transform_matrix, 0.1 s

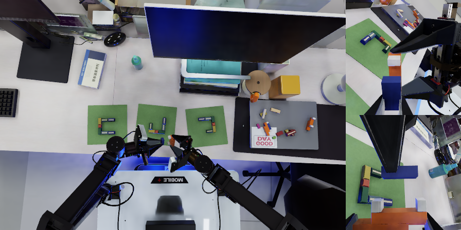R 236 -21 128, 56 72 -41, 67 -10 73, 63. L 231 38 140, 17 -96 -24, -72 -29 63, 14. Camera 273 4 958, 9 -3 -100, -1 -100 3
right matrix: -0.488 0.673 0.556 0.236 0.684 -0.101 0.723 -0.021 0.542 0.733 -0.411 0.128; gripper: 0.063
left matrix: 0.667 -0.725 0.174 0.231 -0.064 -0.289 -0.955 0.038 0.742 0.626 -0.239 0.140; gripper: 0.014

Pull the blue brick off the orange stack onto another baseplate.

right matrix: -0.489 0.671 0.557 0.236 0.684 -0.102 0.723 -0.020 0.542 0.734 -0.409 0.128; gripper: 0.022
left matrix: 0.668 -0.725 0.168 0.229 -0.071 -0.286 -0.956 0.038 0.741 0.627 -0.242 0.140; gripper: 0.007
